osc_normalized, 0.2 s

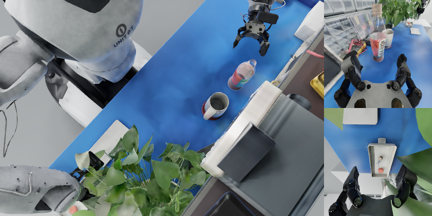R 257 -419 79, 0 0 -100, 100 3 0, 105. L 392 364 135, 42 -90 -8, -91 -42 0, 102. Camera 432 -190 1050, -15 18 -97, 76 65 0

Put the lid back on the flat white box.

[-0.043, 0.164, -0.013, -0.001, -0.003, -0.003, -0.80, 0.000, 0.000, 0.000, 0.000, 0.000, 0.000, -0.72]
